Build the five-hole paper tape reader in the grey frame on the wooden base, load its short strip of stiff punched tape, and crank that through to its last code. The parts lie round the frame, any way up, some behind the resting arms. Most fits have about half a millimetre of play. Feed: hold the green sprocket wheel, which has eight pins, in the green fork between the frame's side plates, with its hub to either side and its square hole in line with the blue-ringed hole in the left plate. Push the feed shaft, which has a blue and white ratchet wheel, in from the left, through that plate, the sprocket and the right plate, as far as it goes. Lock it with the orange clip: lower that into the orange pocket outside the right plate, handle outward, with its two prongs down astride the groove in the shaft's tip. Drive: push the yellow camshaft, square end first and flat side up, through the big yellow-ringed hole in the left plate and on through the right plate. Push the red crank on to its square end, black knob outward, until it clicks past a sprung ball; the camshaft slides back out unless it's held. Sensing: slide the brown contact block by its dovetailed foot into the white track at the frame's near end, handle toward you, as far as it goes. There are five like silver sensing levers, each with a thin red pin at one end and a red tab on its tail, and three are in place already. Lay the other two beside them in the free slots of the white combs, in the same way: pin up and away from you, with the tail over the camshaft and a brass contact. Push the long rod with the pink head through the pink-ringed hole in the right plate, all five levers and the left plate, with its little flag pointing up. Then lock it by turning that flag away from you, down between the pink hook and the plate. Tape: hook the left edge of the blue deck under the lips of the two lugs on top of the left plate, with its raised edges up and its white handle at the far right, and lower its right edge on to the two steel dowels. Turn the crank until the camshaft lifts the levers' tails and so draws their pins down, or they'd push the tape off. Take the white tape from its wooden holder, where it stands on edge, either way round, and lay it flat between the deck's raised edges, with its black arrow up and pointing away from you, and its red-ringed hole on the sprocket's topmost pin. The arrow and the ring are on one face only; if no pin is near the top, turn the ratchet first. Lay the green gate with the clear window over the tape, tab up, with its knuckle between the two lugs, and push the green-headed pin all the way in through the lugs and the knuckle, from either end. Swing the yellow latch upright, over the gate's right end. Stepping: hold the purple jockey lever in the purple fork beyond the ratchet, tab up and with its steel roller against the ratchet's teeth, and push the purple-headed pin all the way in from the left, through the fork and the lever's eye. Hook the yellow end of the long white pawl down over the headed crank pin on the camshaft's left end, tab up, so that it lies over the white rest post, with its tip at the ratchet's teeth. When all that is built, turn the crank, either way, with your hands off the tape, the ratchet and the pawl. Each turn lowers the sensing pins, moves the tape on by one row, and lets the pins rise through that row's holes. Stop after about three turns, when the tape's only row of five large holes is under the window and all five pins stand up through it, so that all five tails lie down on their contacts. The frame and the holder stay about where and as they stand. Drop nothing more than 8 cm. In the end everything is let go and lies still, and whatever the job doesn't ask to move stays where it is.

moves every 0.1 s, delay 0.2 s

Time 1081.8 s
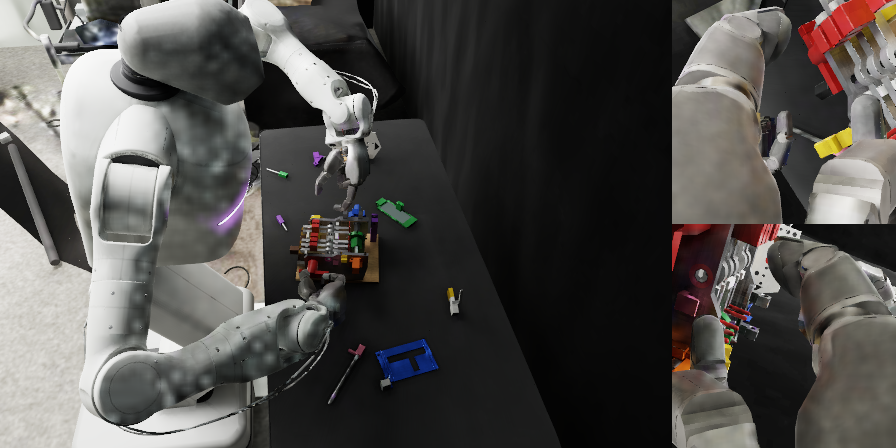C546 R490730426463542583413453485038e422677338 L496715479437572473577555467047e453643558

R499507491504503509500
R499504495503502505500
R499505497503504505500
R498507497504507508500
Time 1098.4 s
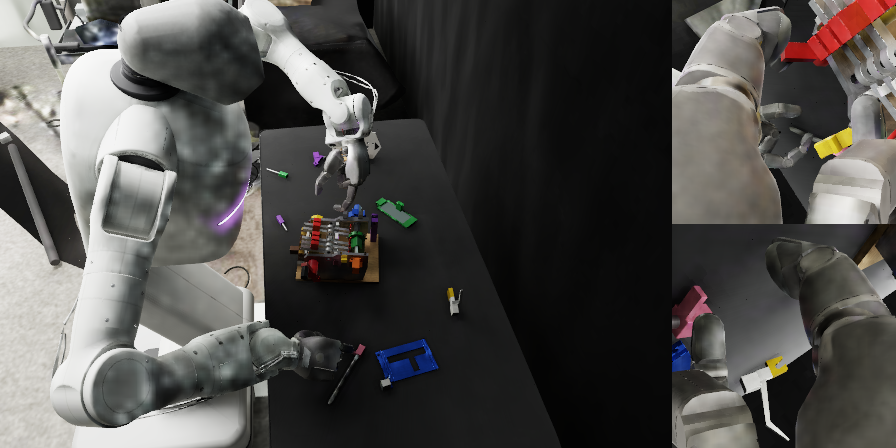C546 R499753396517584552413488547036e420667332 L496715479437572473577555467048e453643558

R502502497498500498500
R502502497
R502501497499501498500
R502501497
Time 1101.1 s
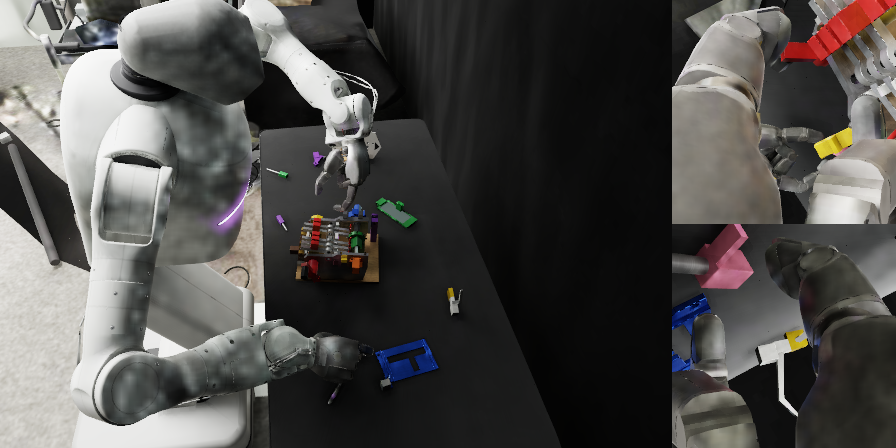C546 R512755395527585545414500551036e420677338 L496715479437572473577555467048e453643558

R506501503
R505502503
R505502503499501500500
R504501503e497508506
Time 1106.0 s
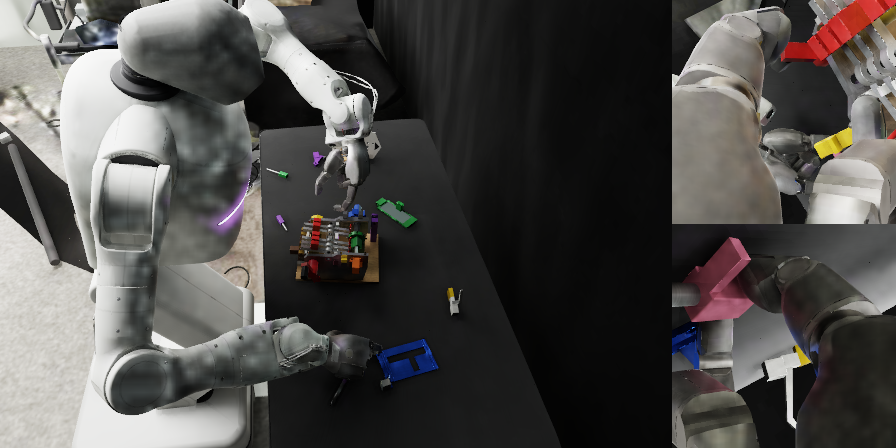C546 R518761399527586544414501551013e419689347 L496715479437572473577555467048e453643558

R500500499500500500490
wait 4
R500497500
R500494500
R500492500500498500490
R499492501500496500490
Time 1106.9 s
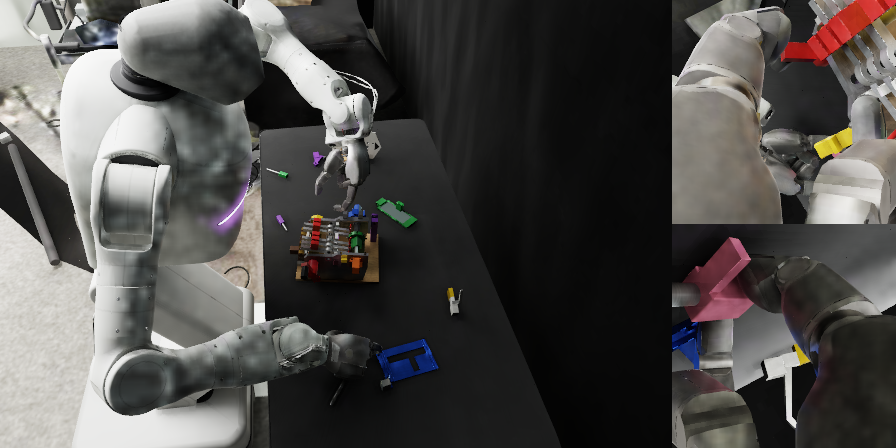C546 R517759399527586544414501551013e419688347 L496715479437572473577555467048e453643558

R497493502500491499490
R495495503500486499490
R494497502500485500490
R494498502500485500490
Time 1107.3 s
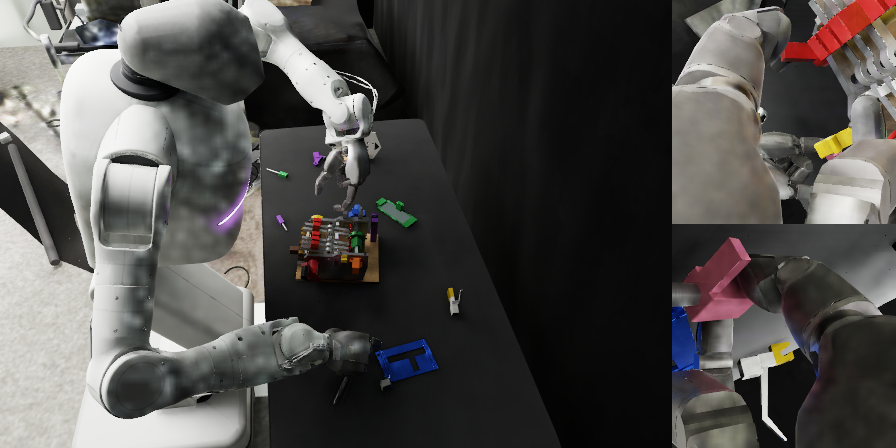C546 R516757400521585547408501539013e420685344 L496715479437572473577555467048e453643558

R495499502500484500490
R495500502500484500490
R498499501499492500490
R498500501499493500490
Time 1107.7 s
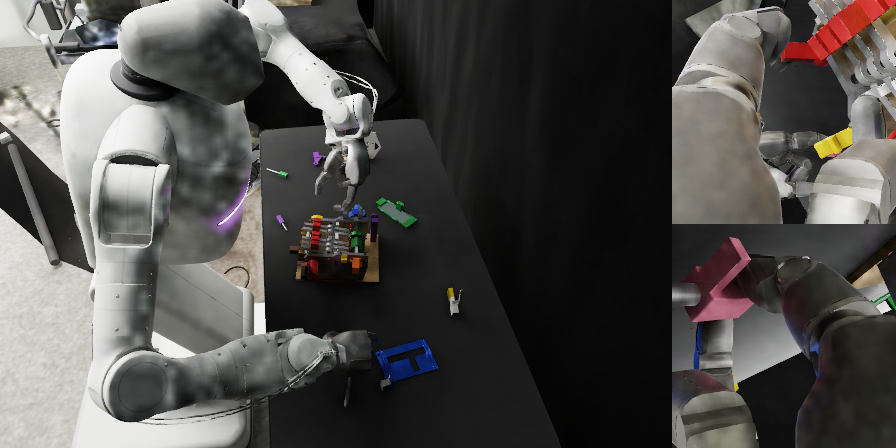C546 R513756401509585551401501516013e423682341 L496715479437572473577555467048e453643558

R496501502500488500490
R497500501500491499490
R498500500500492499490
R497501501500491500490
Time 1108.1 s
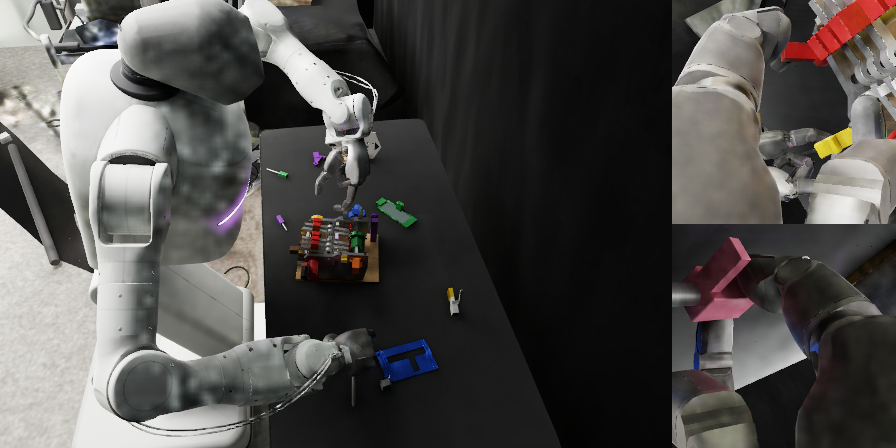C546 R512756401502586552400501503013e425681341 L496715479437572473577555467048e453643558

R498501501500492500490
R498501501500493500490
R498501501500494500490
R498502501500494499490
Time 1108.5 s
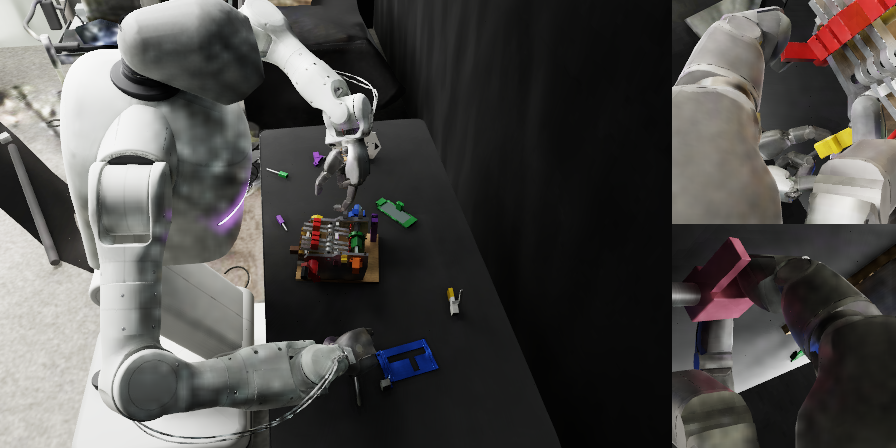C546 R510757402496586552400501492013e427681341 L496715479437572473577555467048e453643558

R498502501500493499490
R498502501500493500490
R499501500500496500490
R500501500500497500490
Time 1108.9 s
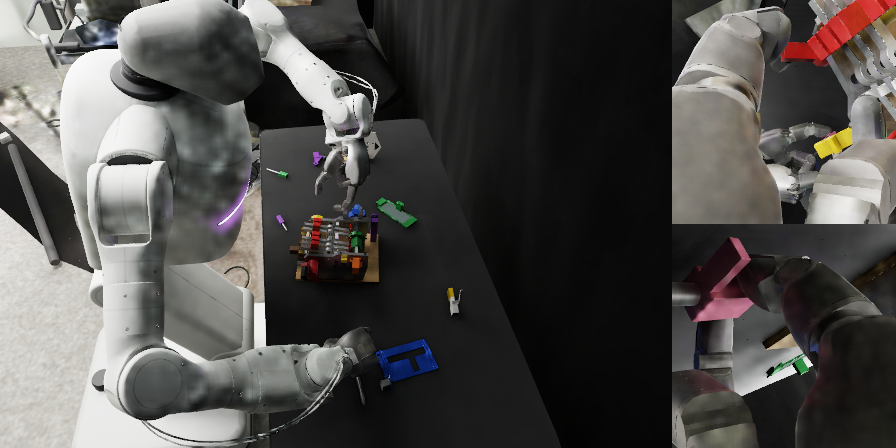C546 R509758402491586551402501481013e429681342 L496715479437572473577555467048e453643558

R499502501500495500490
R498502501500495500490
R499501501500497500490e506497499
R500502501e506497499
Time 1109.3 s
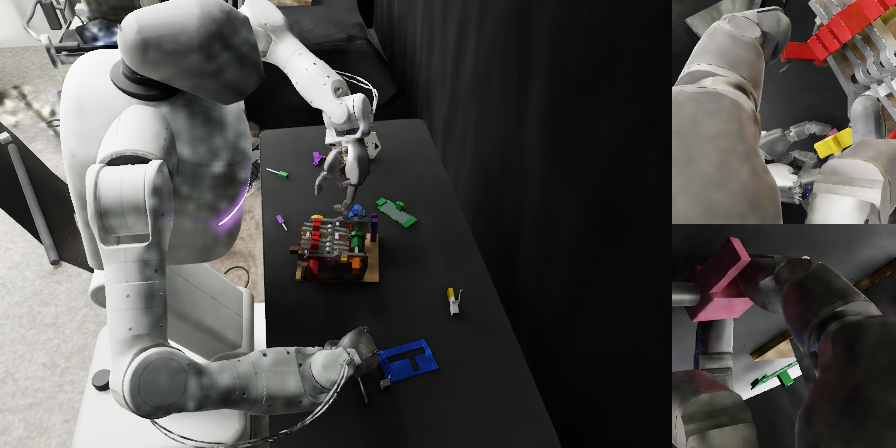C546 R509759402488586550403501475013e430682342 L496715479437572473577555467048e453643558

R502502499
hold
hold
hold
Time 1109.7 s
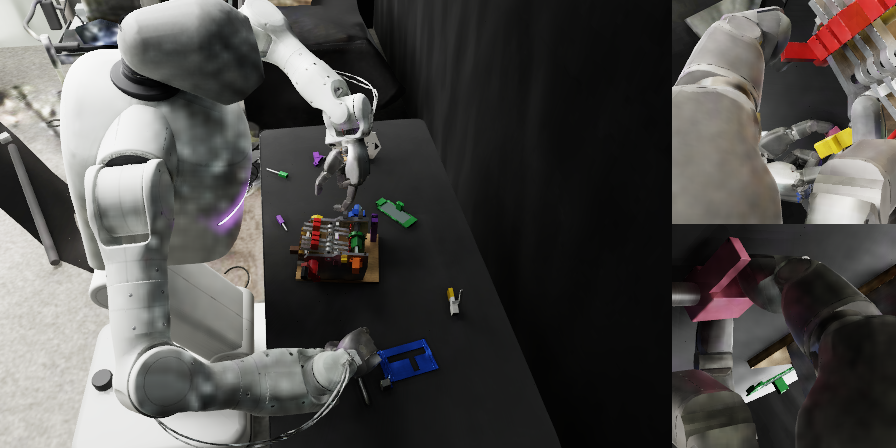C546 R508760402487586550403501474013e432681342 L496715479437572473577555467048e453643558

hold
R500500501
R499501501500499499490
R500502500
R500502500
hold
R500501500
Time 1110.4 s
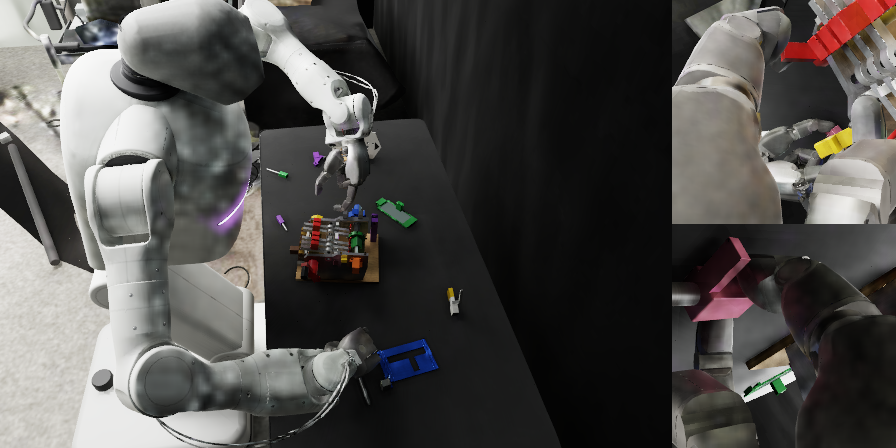C546 R508760402487586550404502473013e432682342 L496715479437572473577555467048e453643558

hold
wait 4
R500500500500500500521
R500500500500500500521
R500500500500500500514
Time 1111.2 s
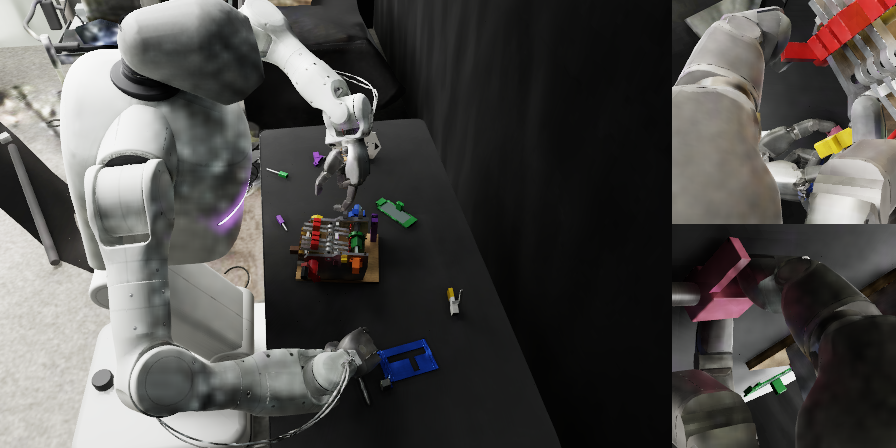C546 R509760402487586550404502473014e432682343 L496715479437572473577555467048e453643558

hold
hold
hold
hold
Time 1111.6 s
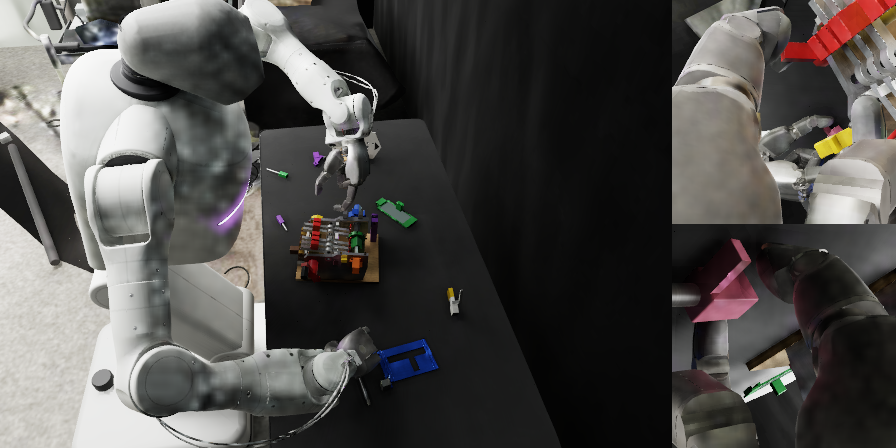C546 R508761402487586550404502473028e431680341 L496715479437572473577555467048e453643558

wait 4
R501478496503502502510
R501455493507503504510
R500461493510505506505
R498473497513506508500
R497478500515505509500
R498481499515506509500e501492496
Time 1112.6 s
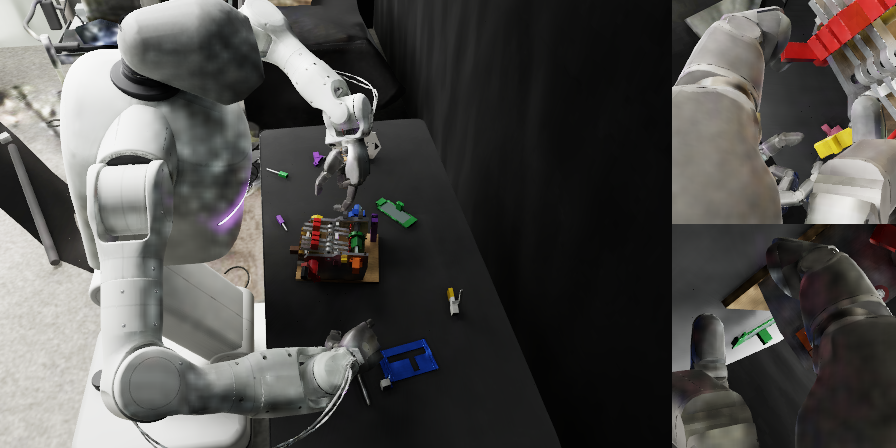C546 R509744401484575564402497480036e430674337 L496715479437572473577555467048e453643558

R499483499514506510500e501493496
R499484499514505509500
R499485500515505509500
R499487500515505509500
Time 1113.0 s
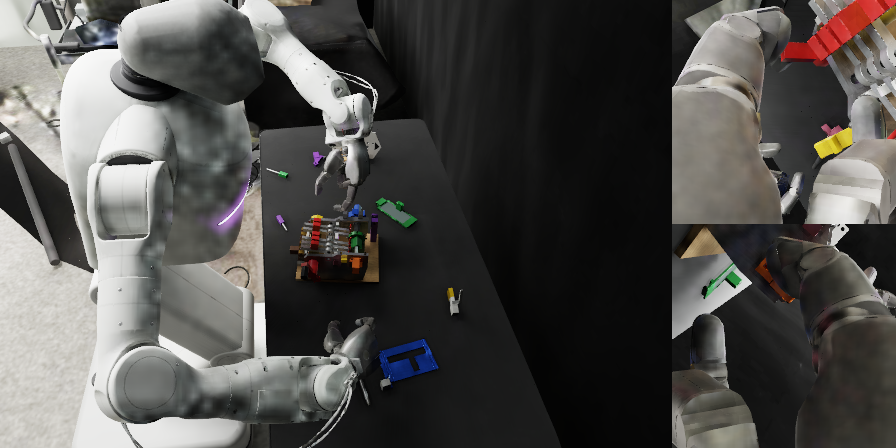C546 R508736400481555581402486487036e429672336 L496715479437572473577555467048e453643558

R499487500515505509500
R498488500515505510500
R498489500515504509500
R498489499516504509500
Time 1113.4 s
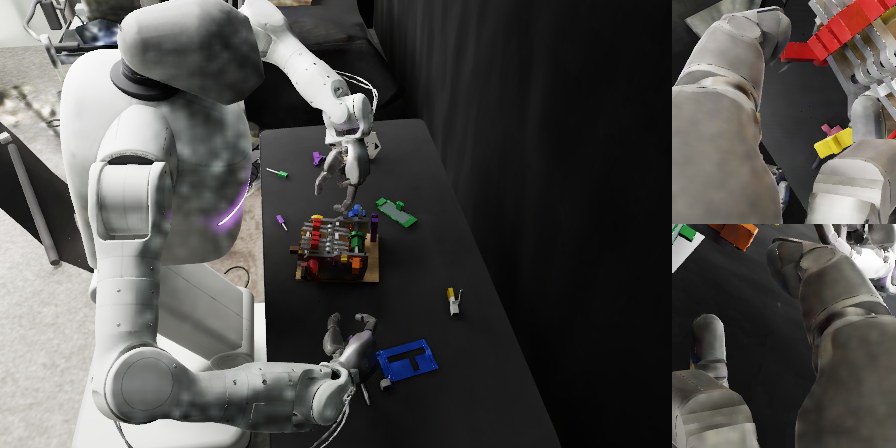C546 R508730400482532593404475490036e428674336 L496715479437572473577555467048e453643558

R499489499516504509500
R498490500515504509500
R498491500515504510500
R498492500516504509500e488516510
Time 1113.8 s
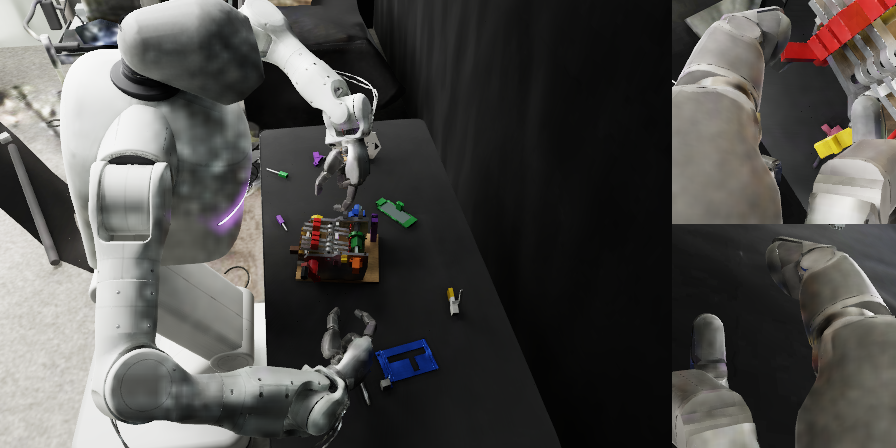C546 R507725400485506599407464489036e425677338 L496715479437572473577555467048e453643558

R499492500516504509500e486519512
R498493501516503510500
R499493500516503509500
R499493500516503509500
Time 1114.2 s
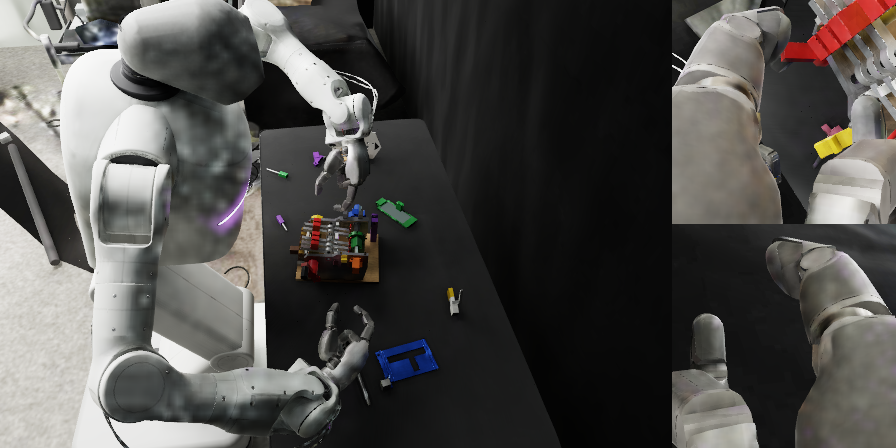C546 R507721400492480598413455483036e421682342 L496715479437572473577555467048e453643558

R498494500516503509500e486516514
R498495500516503508500e483518517
R498496500516503508500
R499496500516503509500
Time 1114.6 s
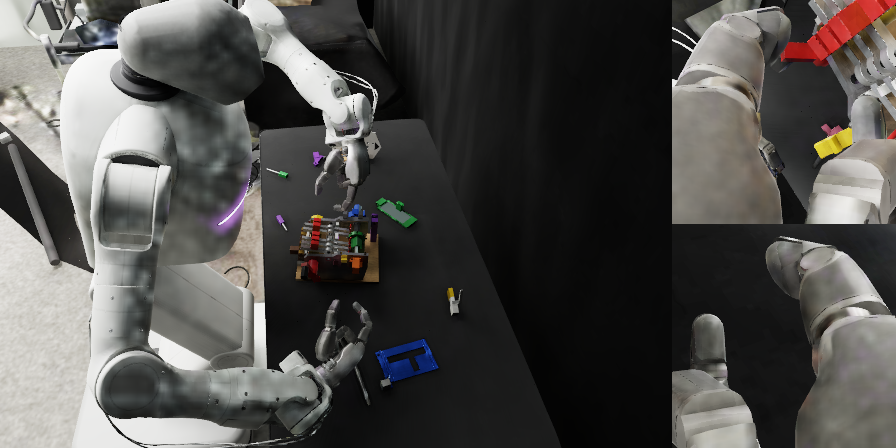C546 R506718400500456590418449475036e417687346 L496715479437572473577555467048e453643558

R499496501516503509500
R499496501516503508500e488511514
R498497500516503508500e487511514
R498498500517503508500
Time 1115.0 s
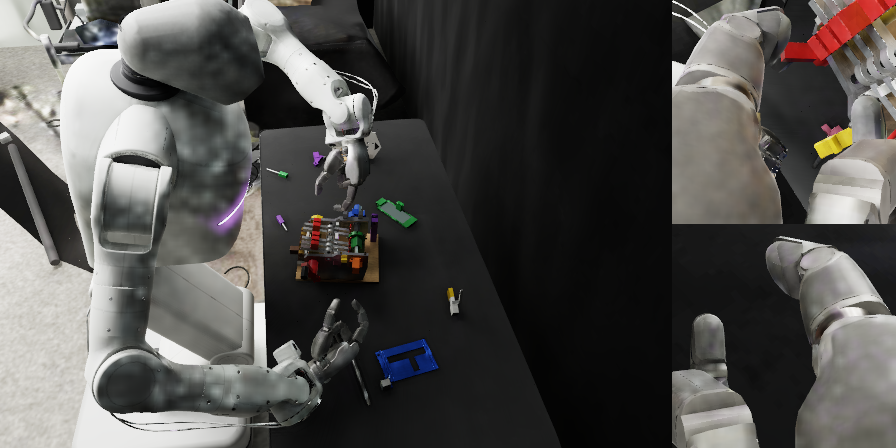C546 R506716400512436576424446466036e414691350 L496715479437572473577555467048e453643558

R498498500517503508500
R498498501516503508500
R498499501516503507500
R498499500517503507500
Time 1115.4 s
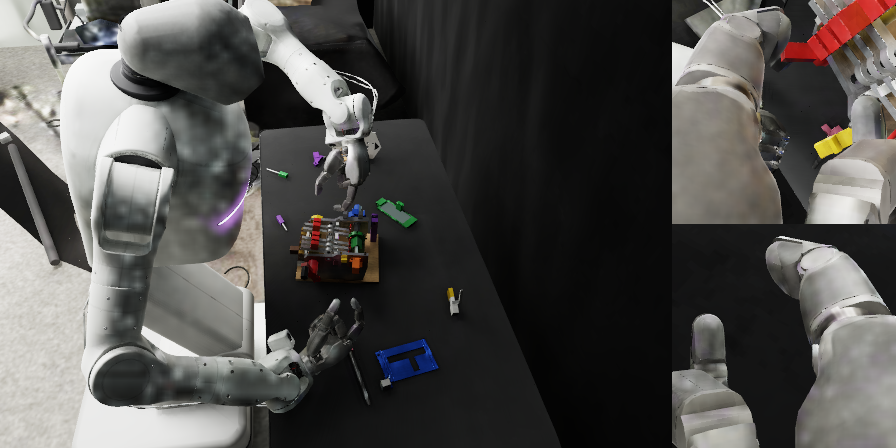C546 R505715400522422559428447456036e410694354 L496715479437572473577555467048e453643558

R499500500509501504500
hold
hold
hold
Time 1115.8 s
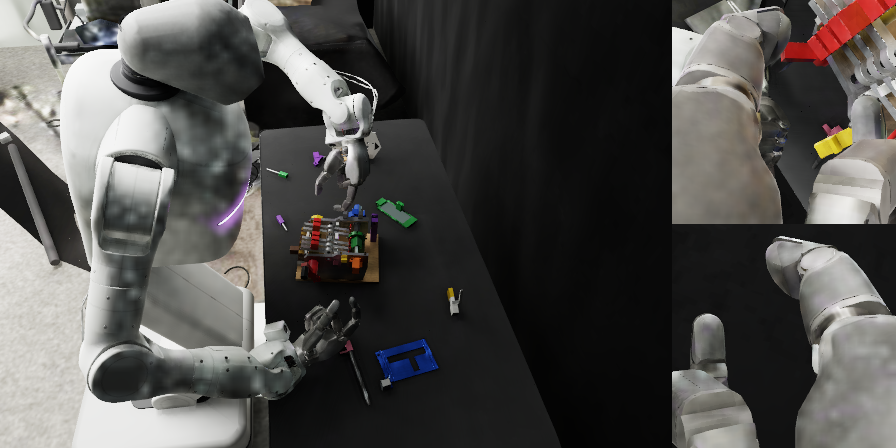C546 R505715400530415543430449449036e408695357 L496715479437572473577555467048e453643558

hold
R499500500508502504500
R499500500515503507500
R498502501517503507500
R499501501517504507500
R499502501517504507500
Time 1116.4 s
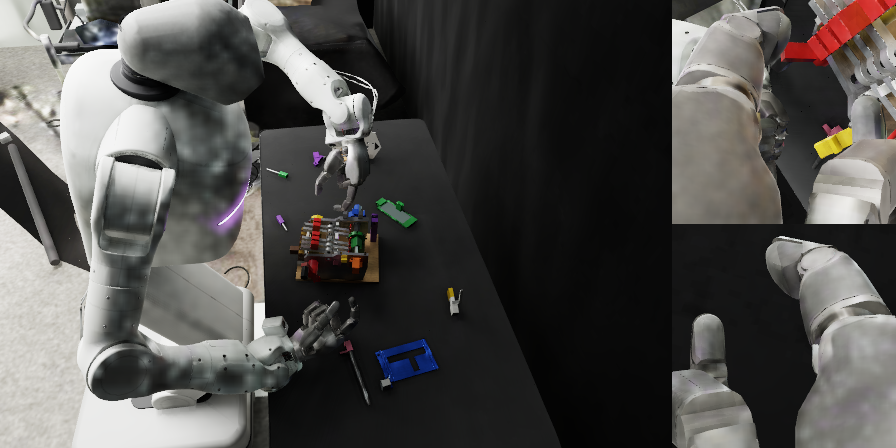C546 R505715399538411526432454443036e406696358 L496715479437572473577555467048e453643558

R498503500517503507500
R498503500517503507500
R498503500516504507500
R499504501516504507500
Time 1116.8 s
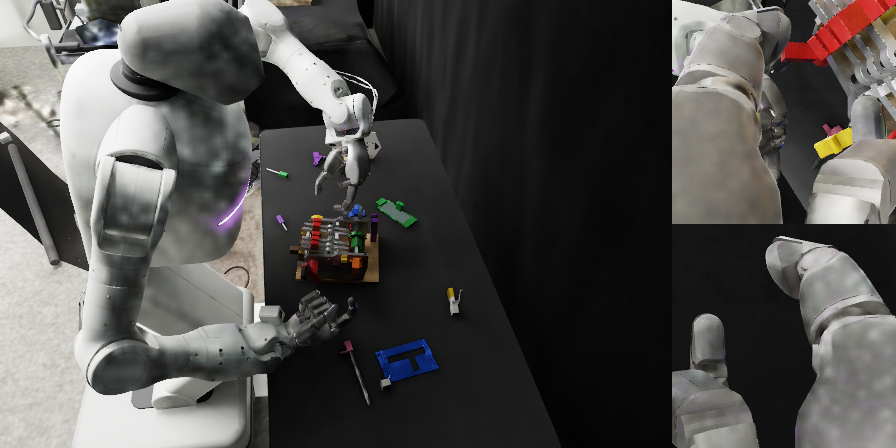C546 R504716399548413500433463436036e404698362 L496715479437572473577555467048e453643558

R499505501517504507500
R498505500517505507500
R498505500517505507500
R499506500517504507500
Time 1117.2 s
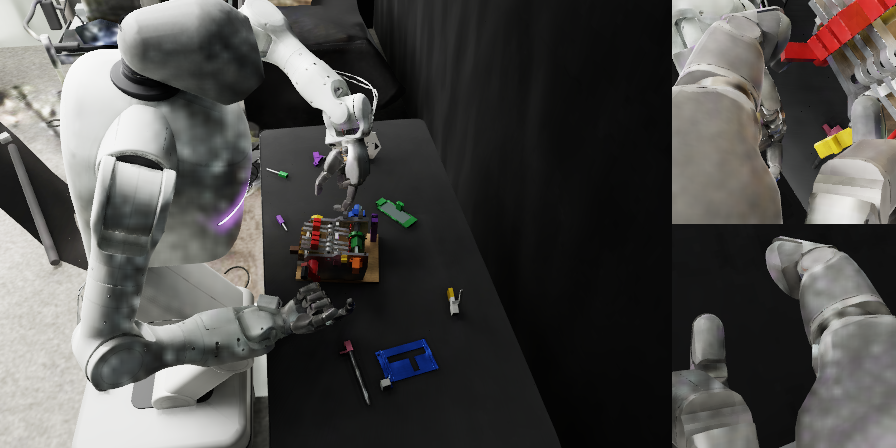C546 R504718399556421475432473432036e401699365 L496715479437572473577555467048e453643558

R499507500516504507500
R499507501516505507500e490504515
R498508501517505507500e489504517
R498508500517506507500
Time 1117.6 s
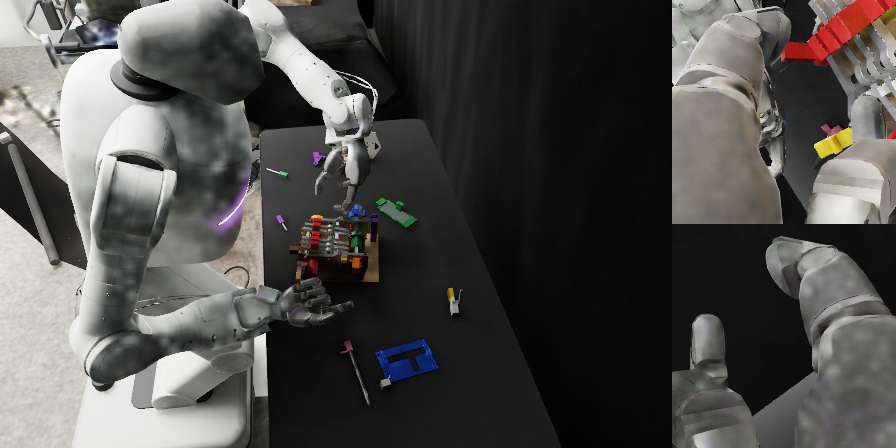C546 R503720400561437452429483431036e398700369 L496715479437572473577555467048e453643558

R499508500516506507500
R499510500516505507500
R498510500516505507500
R498510501516506508500
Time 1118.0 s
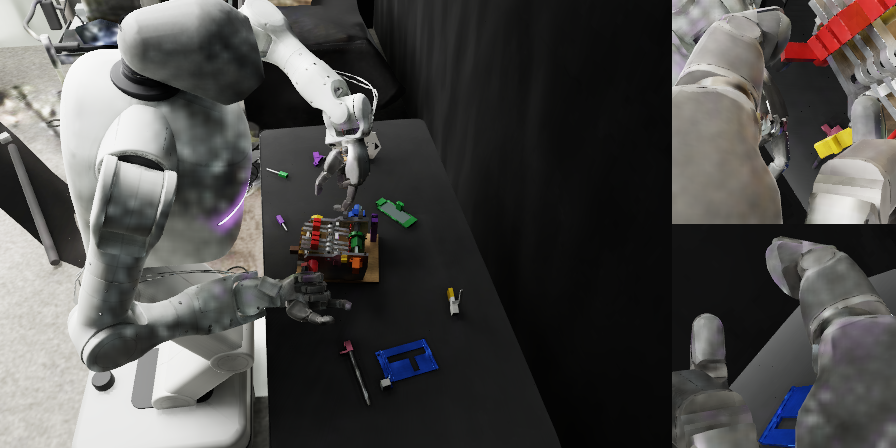C546 R503724399562458433425493435036e395701375 L496715479437572473577555467048e453643558

R499511500516506508500
R499506500509503504500e500501502 Le500500500
R499507500509503504500
R500506500507503504500e503501499 Le500500500
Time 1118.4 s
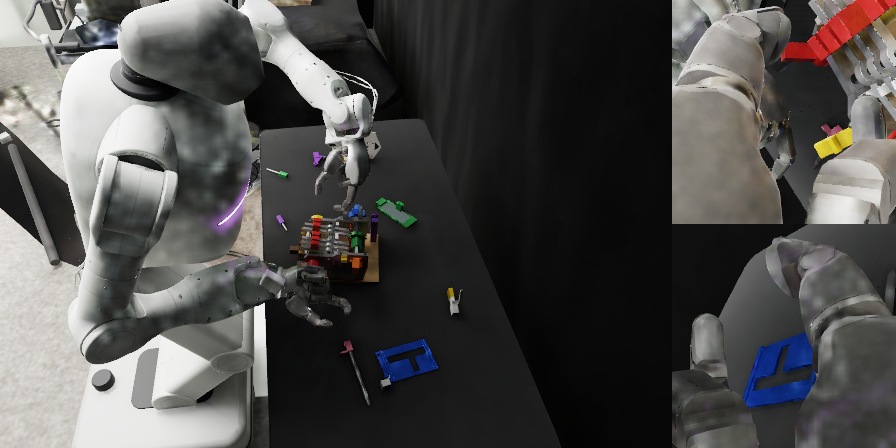C546 R502728400560479423421499439036e394702379 L496715479437572473577555467048e453643558

R499506500509503505500
R499511499514505507500
R499513500516506508500
R499514500515506507500
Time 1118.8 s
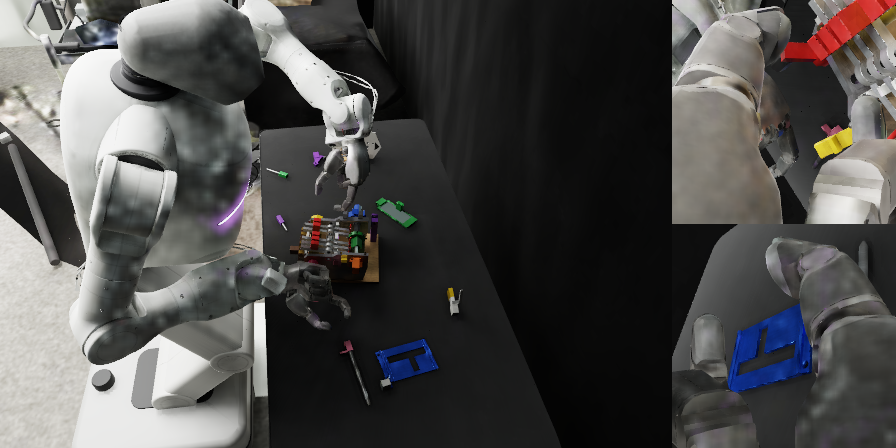C546 R502732399556497417417502444036e394702380 L496715479437572473577555467048e453643558

R499514500514506507500
R499508501509504505500
R499508501508503505500
R499513500511504506500
